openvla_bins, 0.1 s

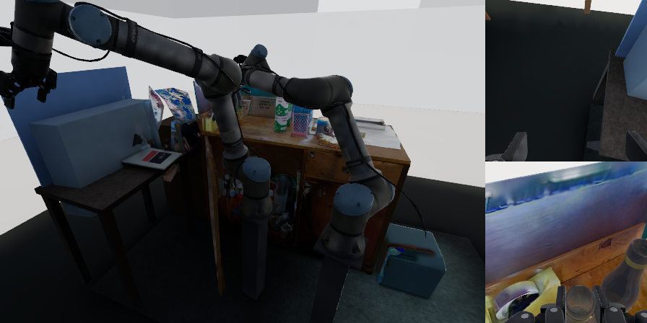R -53 -447 1419, -46 30 84, 81 -26 53, 28. L -623 -165 678, -51 74 45, 18 -42 89, 88. Camera 1201, 0 -89 -45

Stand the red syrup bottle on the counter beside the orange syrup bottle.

128 129 129 128 128 128 146 128 128 128 128 128 128 255
